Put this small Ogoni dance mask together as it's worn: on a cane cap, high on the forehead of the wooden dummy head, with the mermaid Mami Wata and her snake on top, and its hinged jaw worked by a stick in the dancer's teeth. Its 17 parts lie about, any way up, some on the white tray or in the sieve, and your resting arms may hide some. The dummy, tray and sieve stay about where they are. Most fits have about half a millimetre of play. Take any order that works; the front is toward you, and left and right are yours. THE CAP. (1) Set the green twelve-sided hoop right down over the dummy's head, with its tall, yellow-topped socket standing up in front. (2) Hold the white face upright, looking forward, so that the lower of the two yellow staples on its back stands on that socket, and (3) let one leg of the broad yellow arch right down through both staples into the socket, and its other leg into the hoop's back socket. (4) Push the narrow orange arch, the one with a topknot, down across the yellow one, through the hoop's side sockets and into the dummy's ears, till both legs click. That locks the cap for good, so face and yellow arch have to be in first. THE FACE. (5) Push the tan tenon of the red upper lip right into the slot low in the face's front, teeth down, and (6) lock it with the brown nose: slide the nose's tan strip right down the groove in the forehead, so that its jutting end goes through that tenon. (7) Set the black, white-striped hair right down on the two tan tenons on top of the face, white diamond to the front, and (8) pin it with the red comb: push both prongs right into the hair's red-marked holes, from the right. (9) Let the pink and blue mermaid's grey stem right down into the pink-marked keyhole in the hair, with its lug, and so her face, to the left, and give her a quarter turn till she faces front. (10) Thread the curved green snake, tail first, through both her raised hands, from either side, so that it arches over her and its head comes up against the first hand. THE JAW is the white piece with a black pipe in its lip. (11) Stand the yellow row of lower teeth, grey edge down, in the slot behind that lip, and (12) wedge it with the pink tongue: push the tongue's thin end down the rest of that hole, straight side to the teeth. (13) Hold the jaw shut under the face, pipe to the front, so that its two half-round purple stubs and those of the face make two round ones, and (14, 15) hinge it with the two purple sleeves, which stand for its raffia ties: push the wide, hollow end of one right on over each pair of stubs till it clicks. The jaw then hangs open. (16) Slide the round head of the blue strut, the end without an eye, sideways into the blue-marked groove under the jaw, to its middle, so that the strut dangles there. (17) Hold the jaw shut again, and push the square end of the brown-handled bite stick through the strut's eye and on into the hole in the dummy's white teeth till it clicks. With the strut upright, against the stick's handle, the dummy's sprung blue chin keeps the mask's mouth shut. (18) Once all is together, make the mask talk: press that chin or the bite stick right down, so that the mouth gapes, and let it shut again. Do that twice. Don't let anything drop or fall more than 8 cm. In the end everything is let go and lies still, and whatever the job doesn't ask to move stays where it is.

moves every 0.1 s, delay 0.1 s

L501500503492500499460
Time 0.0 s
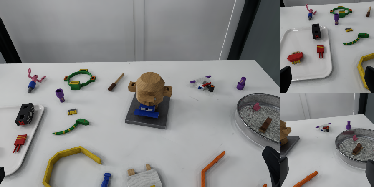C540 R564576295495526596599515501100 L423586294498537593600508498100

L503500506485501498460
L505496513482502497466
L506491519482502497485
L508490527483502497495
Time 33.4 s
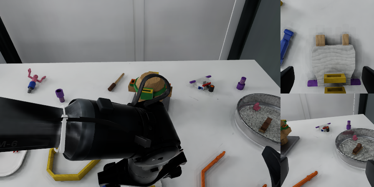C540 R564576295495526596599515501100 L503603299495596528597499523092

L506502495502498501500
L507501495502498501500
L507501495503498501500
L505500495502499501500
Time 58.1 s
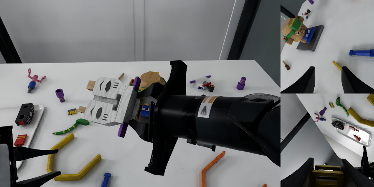C540 R498557310430544557468552421033 L458589298576543548507569428035

R503511479475500508490 L498499502505505505500
R501511477475500508490 L499498503
R501512476475500507490 L499497504
R501514476474500506490 L499497504
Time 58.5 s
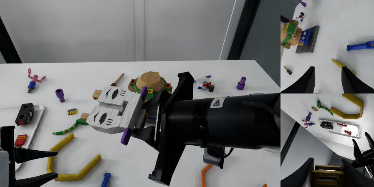C540 R500560306427550546463528411033 L458590298576545546500571430035

R500515476473500506490 L499497504
R499517476472499506490 L499497503
R498518476472499506490 L499498502
R495520476472499505490 L500499502
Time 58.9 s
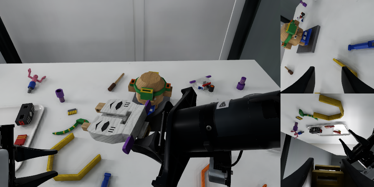C540 R501563301424555535461505408033 L458589299576545546500572430035

R493523476471498505490
R491525477470498504490
R489525478470498504490
R485526480471497503490
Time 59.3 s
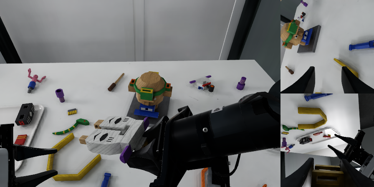C540 R499569297422559520461479410033 L457589299576545547501572430035

R482526482471497503490
R476529486471496502490
R470528490471495503490
R467525495477494503490
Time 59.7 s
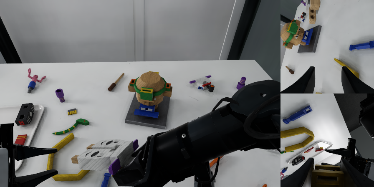C540 R493580294421562502462454420033 L458589299576544547501572430035

R469519497483494503490
R473515498487495503490
R477511496489496503490
R483508494491496503490
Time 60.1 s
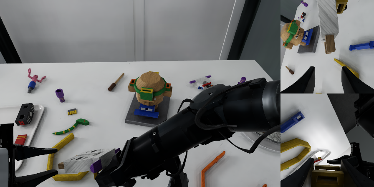C540 R484589297421561489465441427033 L458589299576544547501572430035

R485505494493496503490
R487503494494496503490
R488502495495497503490
R489502494495497503490
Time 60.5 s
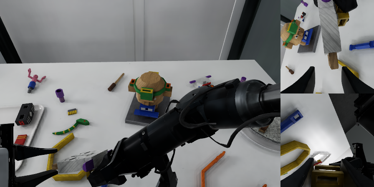C540 R481591298421560486466439428033 L458589299576544547501572430035

R489502494495497503490
R489502494495497503490
R490502493495497503490
R493500492495497503490
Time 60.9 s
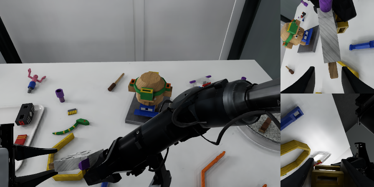C540 R478593299421560485467438428033 L458589299576544547501572430035

R495499491495498503490
R496498490496498503490
R496498490496498502490
R497499490496498502490
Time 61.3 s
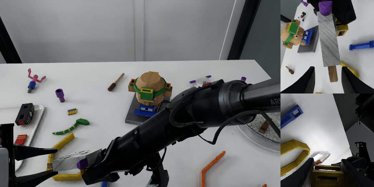C540 R478593299421559485468438428033 L458589299576544547501572430035

R497499491495498502490
R498499492496498502490
R499500494497499501490
R499500496
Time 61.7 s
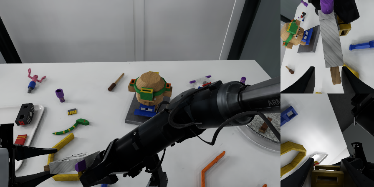C540 R477593298420557482470435430033 L458589299576544547501572430035

R500501498
R501502499
R501502499
hold
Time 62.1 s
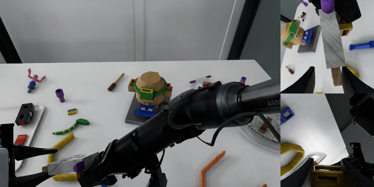C540 R476593297420557481470435430033 L458589299576544547501572430035

hold
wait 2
L503504501499497498500
L506508503498494495500
L508511503497492492500
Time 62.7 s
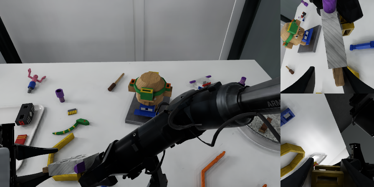C540 R477593297420557481470435430033 L458589300576544548502572430035

L510512502497491491500
L512509502498495493500
R498498500 L512505502499498495500
R498496499 L512503502500500497500
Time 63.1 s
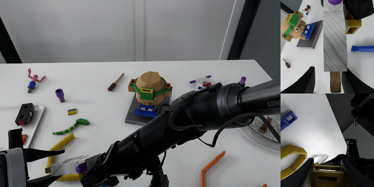C540 R477594297420558482469435431033 L460594302574541553513568428035

R499497501 L509502502
R499498502 L508502502
R500498502 L506501502
R500499502 L506501502
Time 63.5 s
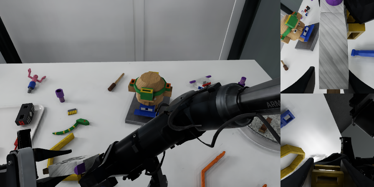C540 R477593297420557481470435431033 L463596303574541553514568428035

L506500503
L504499502
L503498502
L502497500
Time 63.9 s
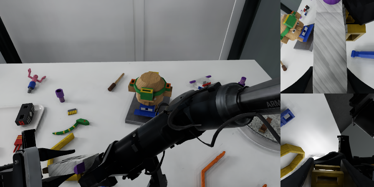C540 R477593297420557481470435430033 L464597303574541553514567427035

L502497500
L502497500
L502497500
L502497500
L501497500
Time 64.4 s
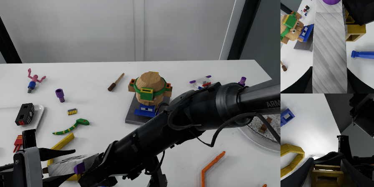C540 R476593297420557481470435430033 L465596303575540553515568428035

L501498500501501499465
L500499500500500500465
L500500500500500500480
L500499500500500500481
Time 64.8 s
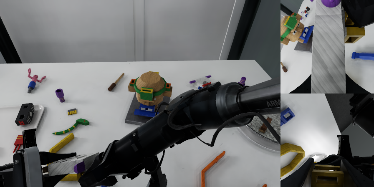C540 R476593297420557481470435430033 L465596303575540553515568428020

L500499500500500500481
hold
hold
hold
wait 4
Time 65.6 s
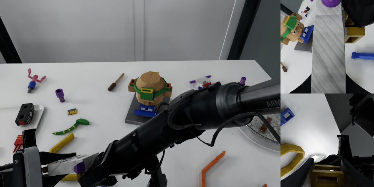C540 R476593297420557481470435430033 L465596303575540553515568428020

R500500499500500500517
R499500499500500500517
R508495501500500500514
R517489504
R524485506504499500500
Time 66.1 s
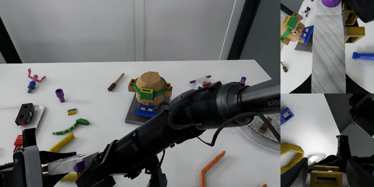C540 R478591297419556481471435430049 L465596304575540553515568428020

R529485507508499500500
R529488508515497500500
R528490510520496500500
R526492513523494499500
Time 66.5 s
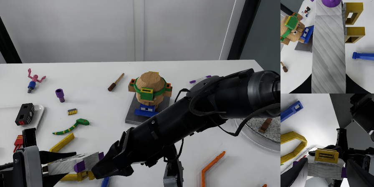C540 R485585300419556486473442423049 L465596304575540553515568428020

R526493515524495498500
R526495518524495497500
R526496520524496497500
R527496522525497496487
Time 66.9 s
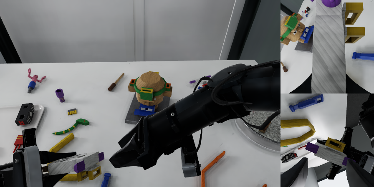C540 R492580305419558495479463410049 L465596304575540553515568428020

R528496523525497496487
R529495525525498496493 L506497501496496495490
R530494525525499497500 L513493503491491491490
R530493525526500497500 L520488506487488486490
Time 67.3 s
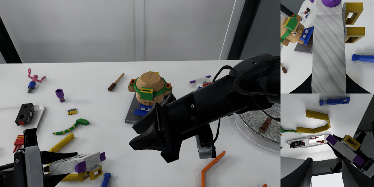C540 R501575313419559509483491402037 L468595303576539553518565426020

R530492524526501497500 L522485510485486484490
R528491523525501498500 L524482513485486482490
R527490522525501498500 L525481514485487482490
R522491518525499497500 L524482513485487483490
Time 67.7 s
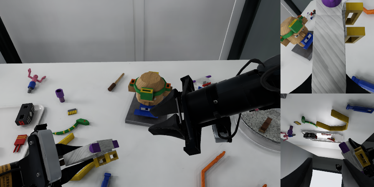C540 R508571319420556522484515402037 L475591305575535556535550421020

R518493514524497496500 L524482513484487483490
R512497510516498497500 L522484512483487484490
R507500506509500498500 L520485512483487485490
R504501504504502498500 L518486511482487486490
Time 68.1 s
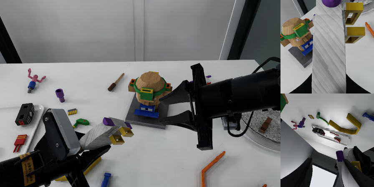C540 R513568322420551530489537408037 L484585309573532561555526421020

R504501503502502499500 L517487510482487486490
R504501503 L516488509481487486490
R503502502 L515489508481487487490
R503501502 L514491507480488487490
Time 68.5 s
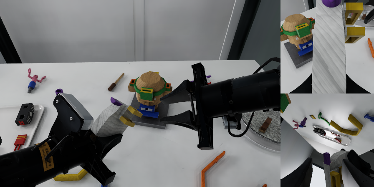C540 R513568322420551531489538408037 L489581311569534564567506426020

R502501502 L513492507480488488490
L512493506480488488490
L512494505480489489490
L512496504479489489490
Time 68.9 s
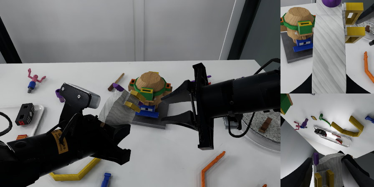C540 R513568322420551533488539409037 L493578314564538566576482437020

L512497504479490489490
L511498503479490490490
L511499503479490490490
L510499503478491490490
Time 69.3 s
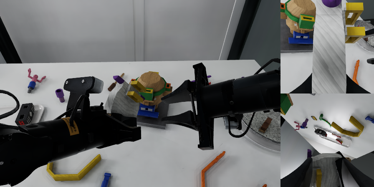C540 R514568322420551533488539409037 L497576316561546565579457456020

L511499502478492490490
L510499502478492490490
L509499502478492490490
L508499502478492490490
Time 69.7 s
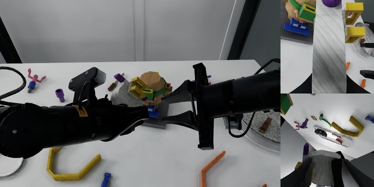C540 R514568322420551533488539409037 L500575317560553559576440476020

L508499502478492490490
L508498501478492490490
L508498501478493489490
L508498500478493489490
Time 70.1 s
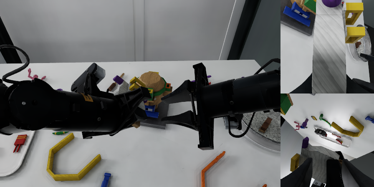C540 R514568322420551533488539409037 L502574319561559552570429499020

L508498500478494489490
L508497499479494489490
L508497499478495488490
L507496499478495488490
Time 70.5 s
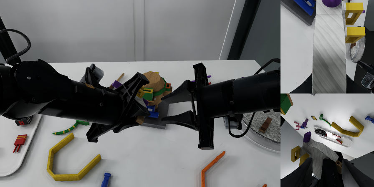C540 R514568322420551533488539409037 L503574319564563545561423520020

L508495499478495488490
L508495498478496487490
L507495497478496487490
L507494497479497487490
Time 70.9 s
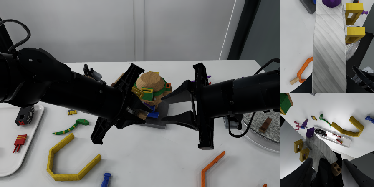C540 R514568322420551533488539409037 L504573320570563534547424545020

L507493497479497486490
L507492497479497486490
L507492496478497485490
L507492496478497485490
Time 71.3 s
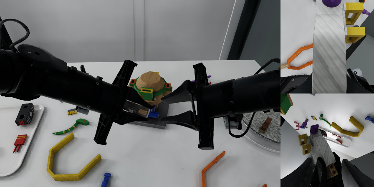C540 R514568322420551533488539409037 L505572321576560526533431564020

L506491496478498485490
L506490496479498485490
L506489496479498484490
L506488496479498484490
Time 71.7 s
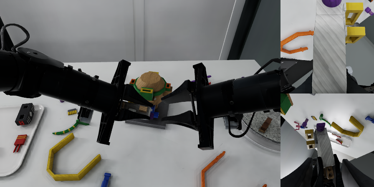C540 R514568322420551533488539409037 L505571321583553518519444580020

L505489496479498484490
L504492495485499488490
L503494495491500492490
L502496495496502495490
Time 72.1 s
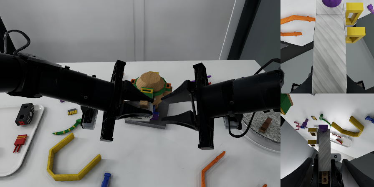C540 R514568322420551533488539409037 L506570322588546514510455589020

L502497495497502497490
L502497495498502497490
L502497495498502497490
L502497496498502498490
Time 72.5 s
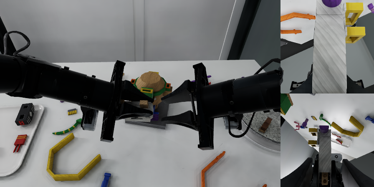C540 R514568322420551533488539409037 L506569321588545513509456590020

L501498497
hold
hold
hold
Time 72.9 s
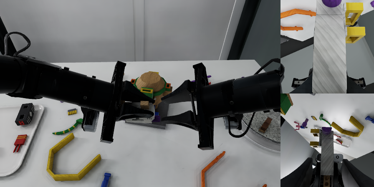C540 R514568322420551533488539409037 L506569320589544511510457590020

hold
R493505503
R488510505500500501500
R487512506
R487512505
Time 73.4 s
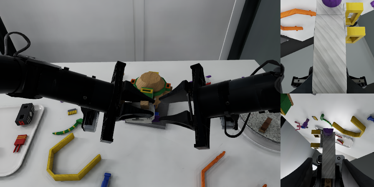C540 R512569324420550533487539409037 L506569320589544511510458590020

R488510504
R489508503
R490507503
R490506503
